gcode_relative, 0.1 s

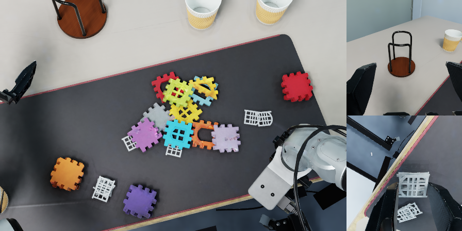R 213 -231 42, -2 0 -100, 79 62 -1, 30. L 460 193 185, 77 -62 -15, -63 -78 0, 82. Camera 58 1 929, 32 -6 -95, -19 -98 0

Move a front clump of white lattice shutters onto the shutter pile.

T1 G91 G1 X0.9 Y6.1 Z1.4 A0.1 B0.1 C0.2 S26.3
